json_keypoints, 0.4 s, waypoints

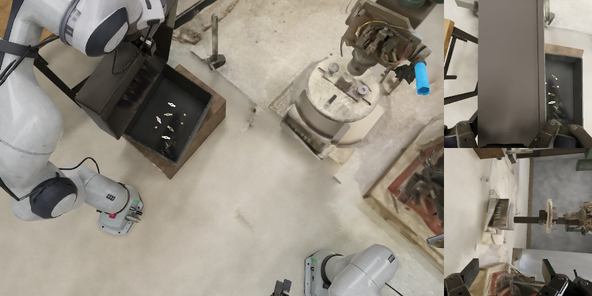R -83 -227 383, 98 -6 -19, 18 -1 98, 88. L 402 396 654, 19 25 -95, -13 -95 -28, 77. Camera -18 -6 1343, 28 9 -95, 30 -95 0
{"right": {"points": [-200.6, -220.6, 404.8, -92.8, -226.7, 329.6, -72.9, -228.0, 435.5]}, "left": {"points": [379.7, 366.4, 767.7, 395.9, 350.3, 640.4, 408.4, 442.4, 667.0]}}

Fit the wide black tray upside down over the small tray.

{"right": {"points": [-200.7, -220.8, 404.8, -92.9, -226.8, 329.7, -73.0, -228.2, 435.4]}, "left": {"points": [382.3, 408.0, 772.2, 409.0, 416.9, 652.2, 417.3, 469.0, 671.0]}}
